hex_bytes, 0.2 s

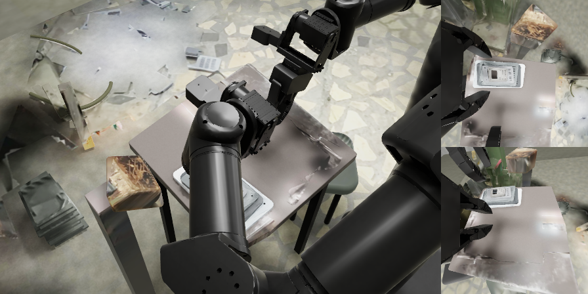R 118 770 656, -31 91 -29, 66 42 62, 30. L 12 756 513, -15 98 15, 71 0 70, 86. Camera 873, 0 80 60, 100 0 0

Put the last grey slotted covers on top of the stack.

done
